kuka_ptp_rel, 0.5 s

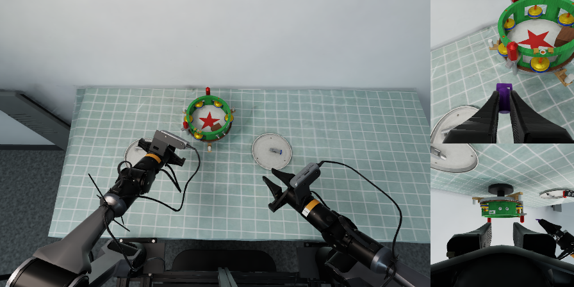R joints 39 57 -12 2 -18 -2, 223 -109 169, 69 59 -40, -65 76 0, 29. L joints -18 75 -32 -10 1 18, 335 199 147, 74 -19 -65, -38 -91 -17, 11. Camera 36 50 851, 39 1 -92, 2 -100 0

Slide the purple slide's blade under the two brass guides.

R: GRIP(30.0)
L: PTP_REL {A1 -2.17, A2 5.21, A3 1.38, A4 28.55, A5 -10.82, A6 -32.96}
L: GRIP(0.0)
